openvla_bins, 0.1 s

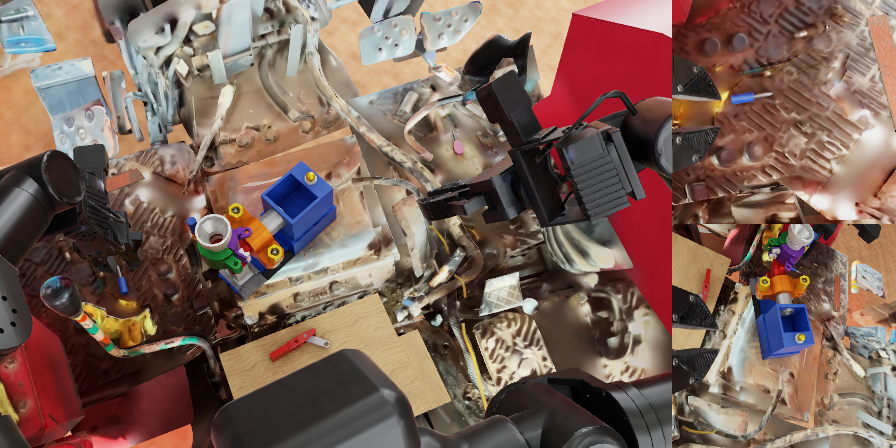R 131 -28 886, -54 12 83, 72 -45 53, 17. L -372 70 1128, -10 39 92, 98 -15 16, 24. Camera 1167, 0 -44 -90

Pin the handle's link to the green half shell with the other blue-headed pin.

128 128 128 128 128 128 42 126 133 134 128 128 128 58
